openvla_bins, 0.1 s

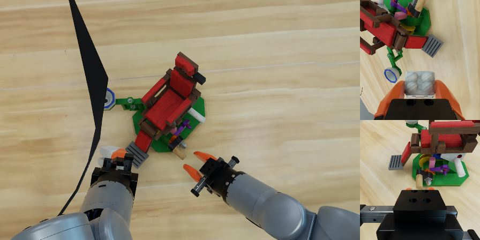R 27 88 672, -58 -28 76, 65 -72 23, 28. L -108 81 568, -8 -24 97, -20 95 22, 40. Camera 756, 0 -30 -95

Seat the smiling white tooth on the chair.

128 128 128 128 128 128 80 129 125 126 129 133 120 66
